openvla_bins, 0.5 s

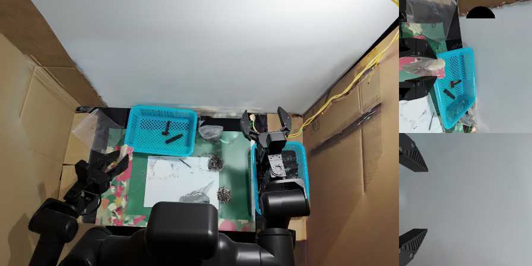R 212 -91 1025, -10 -85 52, 99 -10 2, 108. L -299 89 1150, 40 -54 74, 91 34 -25, 35. Camera 1229, -1 -30 -95

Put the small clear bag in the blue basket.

128 128 128 128 128 128 255 161 82 137 117 129 122 0
